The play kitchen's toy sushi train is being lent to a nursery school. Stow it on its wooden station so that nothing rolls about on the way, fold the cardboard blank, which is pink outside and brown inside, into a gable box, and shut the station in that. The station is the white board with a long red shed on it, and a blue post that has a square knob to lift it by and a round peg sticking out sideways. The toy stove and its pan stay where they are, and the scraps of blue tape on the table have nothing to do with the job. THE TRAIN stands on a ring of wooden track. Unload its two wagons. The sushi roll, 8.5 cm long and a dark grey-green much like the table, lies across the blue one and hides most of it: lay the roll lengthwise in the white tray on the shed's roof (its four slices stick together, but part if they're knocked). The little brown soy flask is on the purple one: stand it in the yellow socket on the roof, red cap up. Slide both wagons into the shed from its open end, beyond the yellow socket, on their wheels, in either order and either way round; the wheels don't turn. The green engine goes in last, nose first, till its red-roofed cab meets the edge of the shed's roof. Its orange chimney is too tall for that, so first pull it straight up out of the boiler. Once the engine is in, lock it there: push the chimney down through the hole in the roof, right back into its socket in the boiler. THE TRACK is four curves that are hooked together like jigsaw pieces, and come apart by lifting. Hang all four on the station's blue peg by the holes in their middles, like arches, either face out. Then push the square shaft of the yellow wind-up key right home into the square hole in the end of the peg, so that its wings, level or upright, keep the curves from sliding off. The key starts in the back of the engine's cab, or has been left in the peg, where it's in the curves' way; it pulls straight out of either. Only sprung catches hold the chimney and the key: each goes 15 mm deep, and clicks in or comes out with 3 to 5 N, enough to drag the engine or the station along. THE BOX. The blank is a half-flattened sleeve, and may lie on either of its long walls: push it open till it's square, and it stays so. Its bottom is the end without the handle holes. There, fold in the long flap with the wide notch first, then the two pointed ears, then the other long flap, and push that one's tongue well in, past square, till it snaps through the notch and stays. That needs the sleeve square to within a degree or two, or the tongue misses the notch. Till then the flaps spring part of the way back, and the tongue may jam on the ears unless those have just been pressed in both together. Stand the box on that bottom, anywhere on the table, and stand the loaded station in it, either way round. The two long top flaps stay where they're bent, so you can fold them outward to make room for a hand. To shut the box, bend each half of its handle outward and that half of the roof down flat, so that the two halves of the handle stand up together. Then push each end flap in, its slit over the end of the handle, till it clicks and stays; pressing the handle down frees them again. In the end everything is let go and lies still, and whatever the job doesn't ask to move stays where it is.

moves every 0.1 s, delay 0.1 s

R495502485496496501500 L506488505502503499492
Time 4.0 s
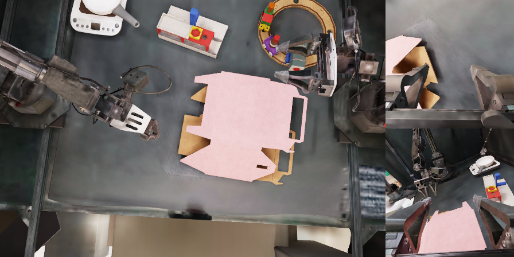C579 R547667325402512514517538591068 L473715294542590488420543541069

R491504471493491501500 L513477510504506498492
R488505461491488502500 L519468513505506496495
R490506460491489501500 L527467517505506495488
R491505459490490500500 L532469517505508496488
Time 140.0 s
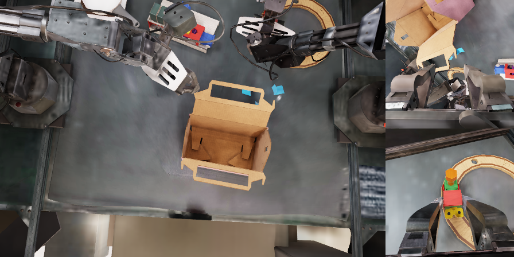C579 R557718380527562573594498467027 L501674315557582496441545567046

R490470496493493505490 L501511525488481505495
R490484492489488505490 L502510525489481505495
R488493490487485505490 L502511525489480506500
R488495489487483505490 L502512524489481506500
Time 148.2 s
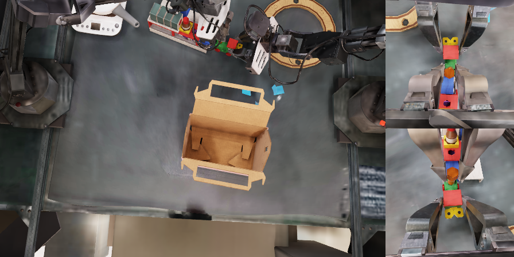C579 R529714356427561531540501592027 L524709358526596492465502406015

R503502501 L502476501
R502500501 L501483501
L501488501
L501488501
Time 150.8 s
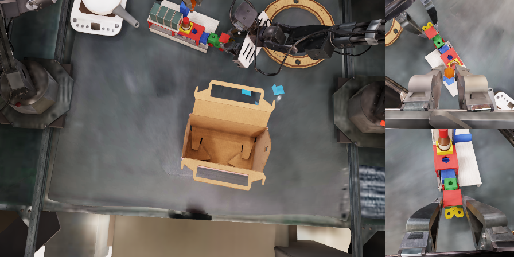C579 R523714360433566534547503588027 L501685367515597483414504449015

R489500503 L472505512498521501490
R492500501 L473505511498520500490
R494501500 L480505507498513501490
R497502499 L483505506497510501490
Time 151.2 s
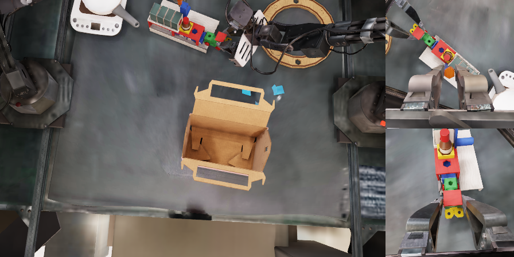C579 R521714361433566533547503588027 L493685371511597479404505474015

R498503499 L484505505497510500490
R499504498 L484506506498510500490
R500506498 L485506507498508500490
R501507497499500498490 L489505505498505501490
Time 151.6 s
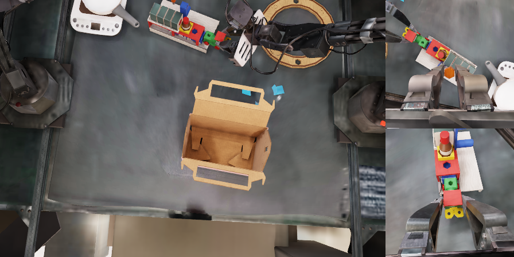C579 R520714361432565534547503588027 L489685373509597476401506487015

R502507497 L490504504498507500490
R501506497 L490503504499510499490
R500505498 L489503505499511499490
R500505497 L490502504499509499490
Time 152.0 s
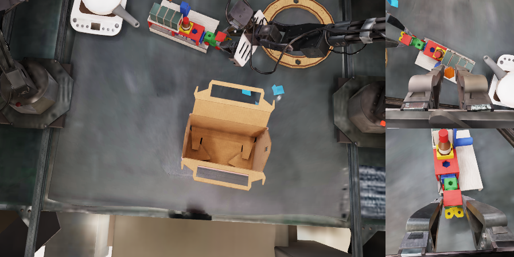C579 R521714361433566534548504588027 L486685374508596475400507498015

R500505497 L492504504499504500490
R500504498 L495504502
R499503498 L496505502
R499502498 L496506502
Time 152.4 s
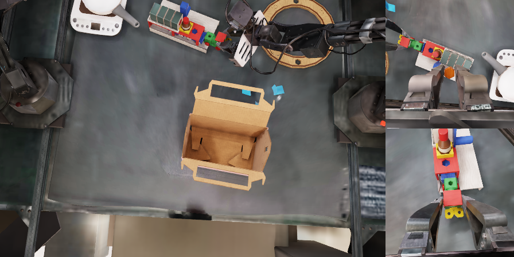C579 R521715361433566534548504588027 L485684374507596474400509504015

R499502498 L496506502
R500503499 L496505502
R500502499 L498504501
R499501499 L500503500
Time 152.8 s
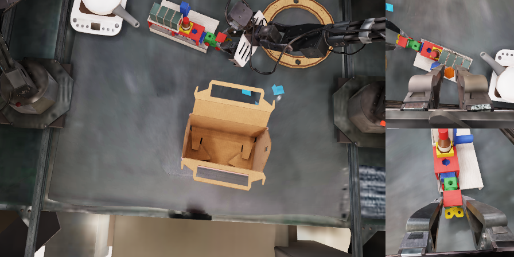C579 R521715361433567533547503588027 L484685375507596474400508504015

L501502500
hold
hold
hold
hold
hold
R499498499
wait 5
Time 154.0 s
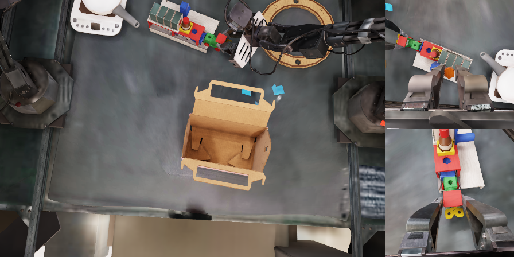C579 R521716361434567533547503588027 L484685375506596473400508504015

hold
R500495501501500501490
R500492499501500502490
R503493497
R506494496501499501490
R505499500
